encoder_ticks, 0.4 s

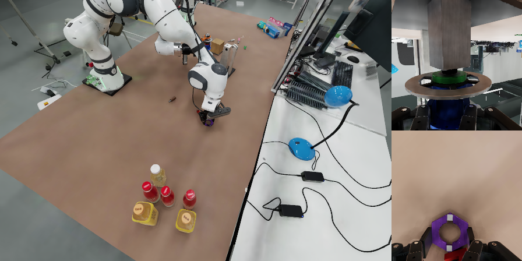R joints 12 45 -11 -94 12 139 36, 683 -502 12, -1 0 -100, -66 -75 1, 54. L joints -85 66 13 -72 70 87 45, 433 -22 141, 88 48 0, -48 88 0, 40. Camera 834 -1081 767, -20 53 -83, 89 44 6
2184,2562,1919,981,2187,3629,2462,54,1083,2796,2195,1232,2845,3034,2555,40

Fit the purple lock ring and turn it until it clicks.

2182,2521,1919,985,2170,3586,2428,15,1083,2796,2195,1232,2845,3034,2555,0
